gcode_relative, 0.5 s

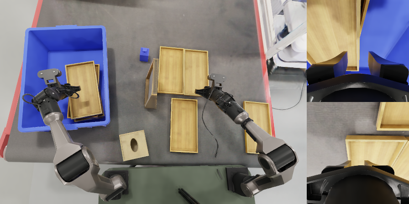R 451 -150 80, 48 -3 -87, 5 100 -1, 25. L 418 537 130, 46 9 -88, -22 98 -1, 35. Camera 149 205 952, 25 -8 -96, 0 -100 8

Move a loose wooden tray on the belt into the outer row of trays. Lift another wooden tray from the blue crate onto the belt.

T1 G91 G1 X-65.6 Y16.1 Z0.0 A0.1 B0.0 C-0.5 S30.6
T2 G91 G1 X0.0 Y0.0 Z0.0 A0.0 B0.0 C0.0 S35.8
